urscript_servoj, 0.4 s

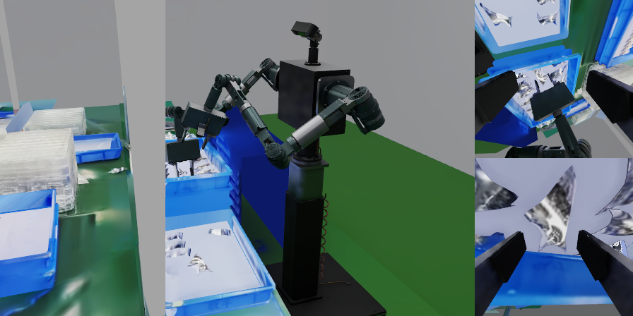R joints -44 86 61 -69 36 104 111, 532 -133 194, -3 21 -98, -99 -15 -1, 62. L joints -143 -98 144 -94 -34 102 -149, 530 29 398, 31 -32 -90, 92 -13 36, 80. Camera 947 1675 949, -32 -88 -34, -94 34 0
servoj([-0.7749, 1.4999, 1.0624, -1.2068, 0.6289, 1.8127, 1.9403]) # right
rq_move(58) # right
servoj([-2.5002, -1.7167, 2.5145, -1.6324, -0.5980, 1.7805, -2.6076]) # left
rq_move(1) # left

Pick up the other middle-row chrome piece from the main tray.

servoj([-0.7972, 1.5061, 1.0511, -1.1805, 0.6183, 1.7710, 1.9241]) # right
rq_move(59) # right
